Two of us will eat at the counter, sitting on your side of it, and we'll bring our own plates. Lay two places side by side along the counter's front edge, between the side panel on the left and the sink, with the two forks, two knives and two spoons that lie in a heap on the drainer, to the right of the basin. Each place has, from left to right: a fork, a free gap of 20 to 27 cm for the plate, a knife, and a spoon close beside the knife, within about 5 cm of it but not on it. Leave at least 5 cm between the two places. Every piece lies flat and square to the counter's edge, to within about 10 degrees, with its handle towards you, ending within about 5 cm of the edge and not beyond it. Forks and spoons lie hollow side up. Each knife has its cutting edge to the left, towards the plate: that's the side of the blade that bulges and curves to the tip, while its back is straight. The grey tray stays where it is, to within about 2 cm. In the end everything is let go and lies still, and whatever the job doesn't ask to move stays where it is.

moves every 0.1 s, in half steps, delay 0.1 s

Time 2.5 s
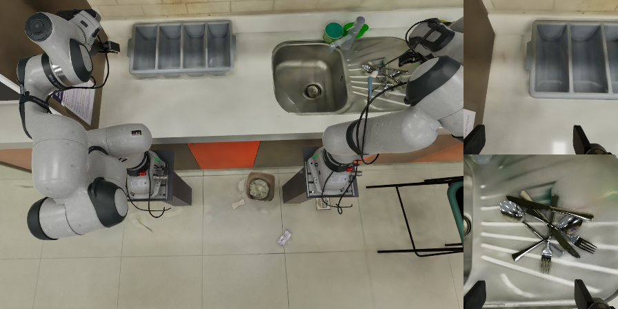C575 R683763418501598520600499501089e619644320 L378721411500589546600499502089e402670263

R516508501
R522512502498500502500
R514512505
R512508505498500500500
R512508503
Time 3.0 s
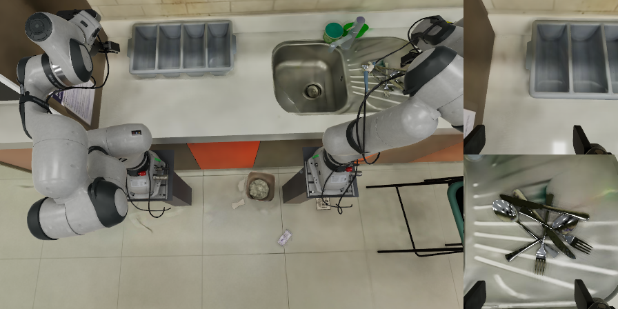C575 R686766418500598518600500500089e619644326 L378721411500589546600499502089e402670263

R514508503
R514508503498500500500
R508504503
R502500504
hold
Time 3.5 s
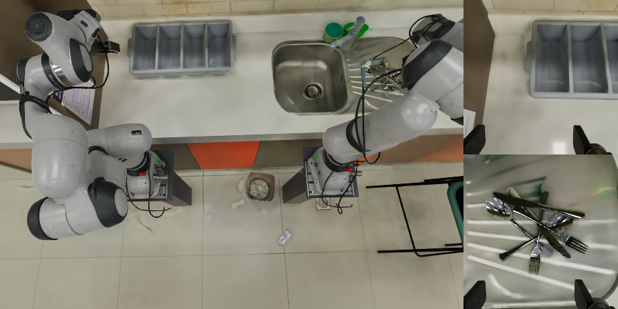C575 R689767419501599517600499500089e619644330 L378721411500589546600499502089e402670263

hold
hold
hold
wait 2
R511514511498482500460
R522528522496466500460
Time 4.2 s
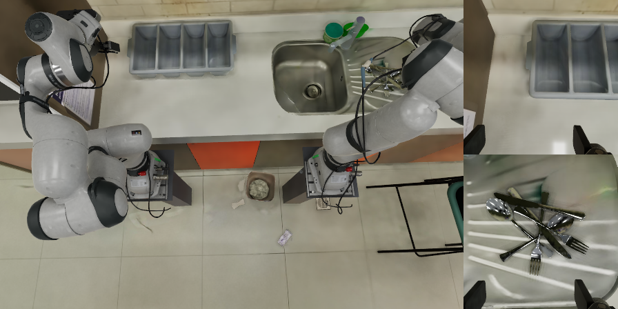C575 R689767419500599517600499506087e618645335 L378721411500589546600499502089e402670263

R532538532494462500460
R530536534494462500461
R528532528496462500470
R530530524496462500479
R528534526496462500489
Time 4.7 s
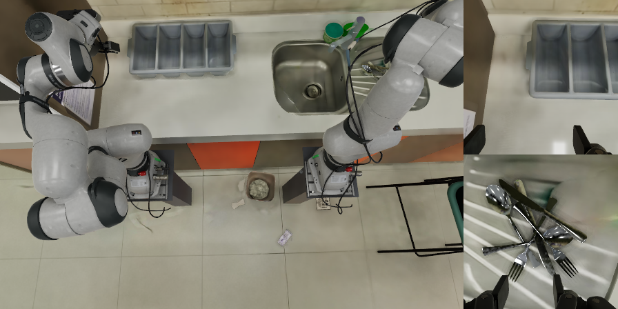C575 R697776426496599511591499541040e616651358 L378721411500589546600499502089e402670263

R528536530494462500500
R530536528496462498500
R530532528496462498500
R528532528496464498500
R530534528496464498500
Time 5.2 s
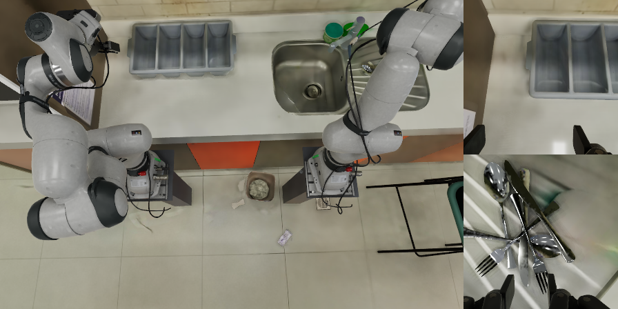C575 R704785433496600505571500570038e620660372 L378721411500589546600499502089e402670263

R530536528496462498500
R530534526498462498500
R519518515500480498500
R515516513498482498500
R515516513498476498500
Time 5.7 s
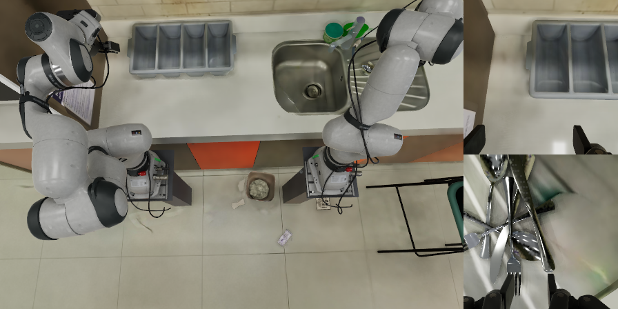C575 R709792439497600502549500587038e625668380 L378721411500589546600499502089e402670263

R519524517498478498500
R516516507498488498500
R510508507500490498500
R508506507500488498500
R510512507500488498500
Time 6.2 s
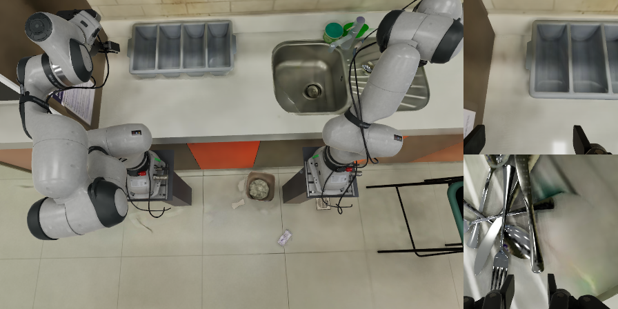C575 R712796442499600501535500594038e627671382 L378721411500589546600499502089e402670263

R514512505498490498500
R512510507500490498500
R510510507500490498500
R510510505500492500500
R506504502
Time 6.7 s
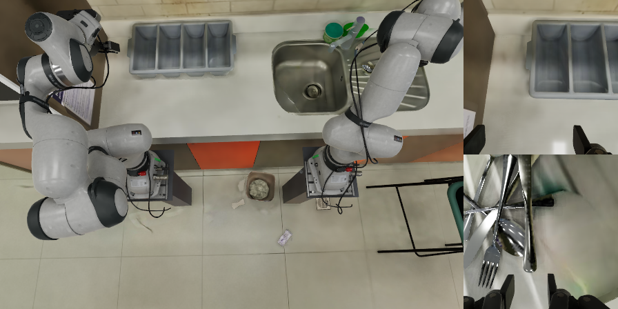C575 R714798444500600500527500596038e628673383 L378721411500589546600499502089e402670263

hold
hold
hold
hold
hold
hold
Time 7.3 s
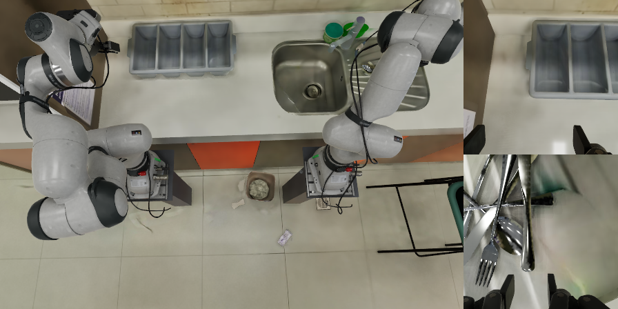C575 R715798444500600500526500596038e629674384 L378721411500589546600499502089e402670263

hold
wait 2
R500520496
R499540492
R501556492500502498500
R502550496
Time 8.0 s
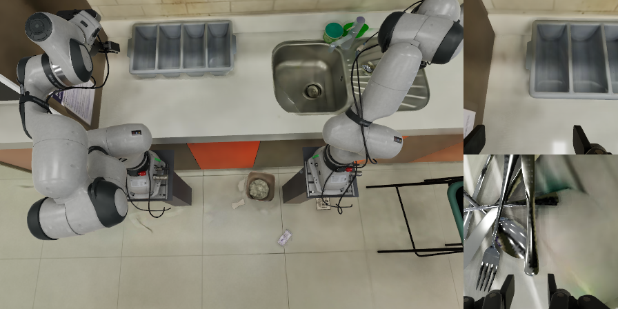C575 R714805442500600499527501596038e630675384 L378721411500589546600499502089e402670263

R502528500
R502520502
R502522502
R502526502
R504522502
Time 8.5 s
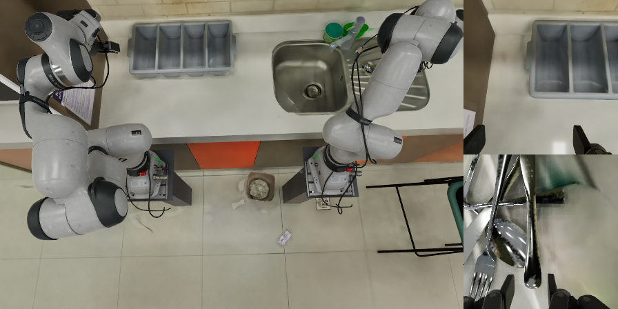C575 R714811442500600500527500596038e632678386 L378721411500589546600499502089e402670263

R502514504
R502514504
R502518502
R504516502
R504512502
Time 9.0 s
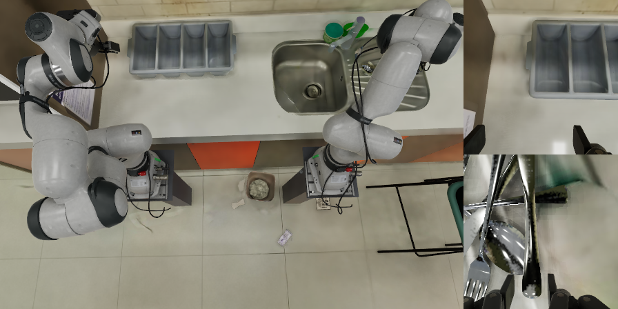C575 R714815442500600500527500596038e633680387 L378721411500589546600499502089e402670263

R502506504
R502504504
R502502502
R502502502
hold
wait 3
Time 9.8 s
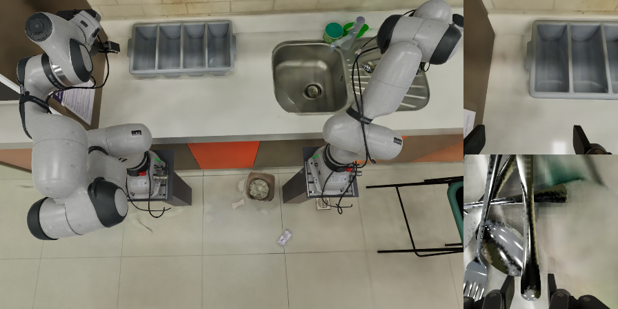C575 R714816442500600500527500596038e633681388 L378721411500589546600499502089e402670263

hold
hold
R500500500500500500462
R500500500500500500462
R500498500500500500465
R500498500500500500474
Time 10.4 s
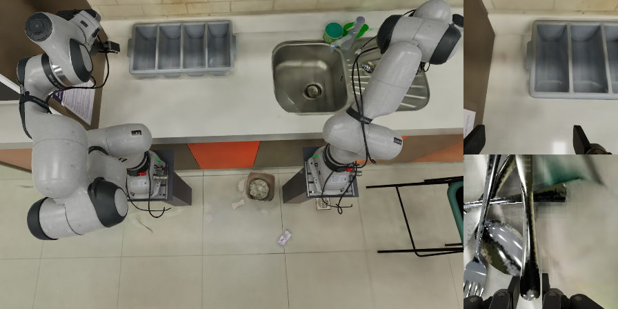C575 R714816442500600500527500596021e633681388 L378721411500589546600499502089e402670263

R500492500500500500480
R500486500500500500480
R498456500500500500480
R496430498
R496414496
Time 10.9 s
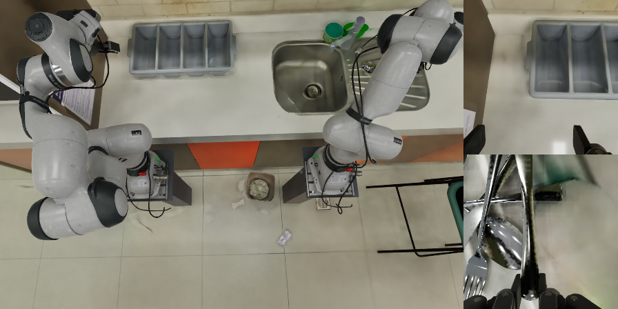C575 R715808443501600501527499596020e632678386 L378721411500589546600499502089e402670263

R496420494
R498460494
R496490496
R498506498
hold
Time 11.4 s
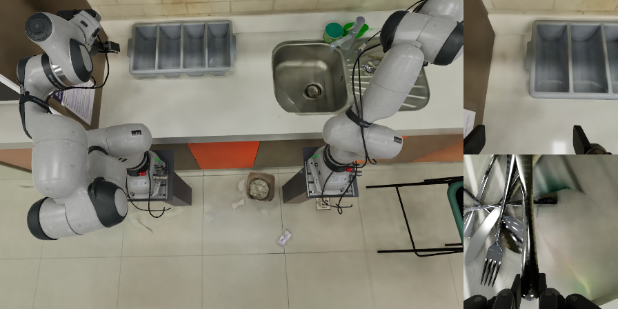C575 R714799442500600500527500596020e630672382 L378721411500589546600499502089e402670263

R500496500
hold
hold
hold
hold
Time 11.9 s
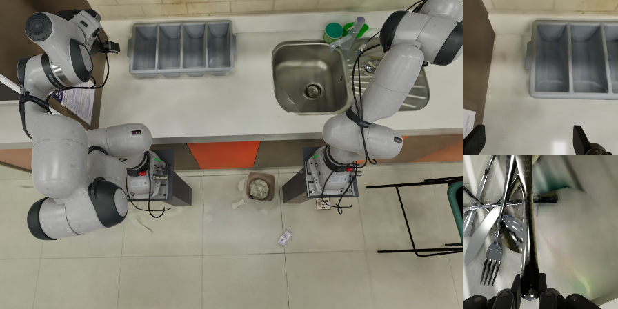C575 R714798442500600500527500596020e629671381 L378721411500589546600499502089e402670263

hold
R468502500
R438502497
R422500498
R428500497
R434502493
R434504493
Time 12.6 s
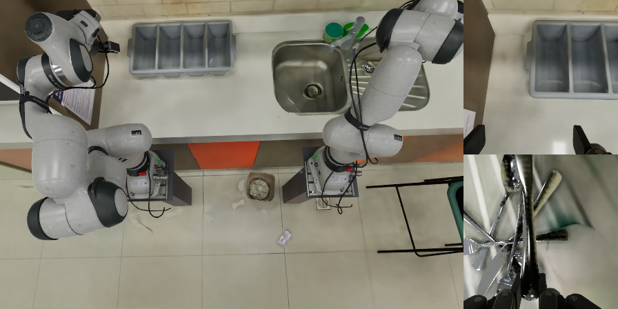C575 R697799442500600500527500596020e622665378 L378721411500589546600499502089e402670263

R430502497
R430502497
R432502495
R430502495
R432502497
